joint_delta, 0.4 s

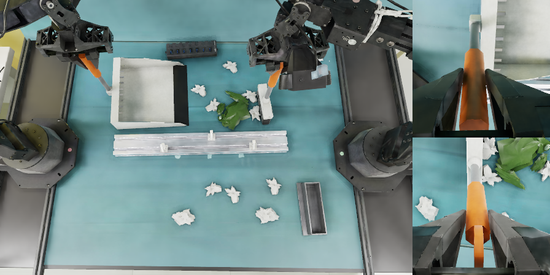R joints -27 -3 6 1 88 -125, 152 -165 234, -2 -1 -100, -13 99 -1, 19. L joints 45 -16 25 0 82 -49, 187 281 201, -1 1 -100, 8 -100 -1, 18. Camera -167 -14 786, 27 1 -96, 1 -100 -1

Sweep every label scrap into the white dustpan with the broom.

R536612344503524620481 L500499500500500500482
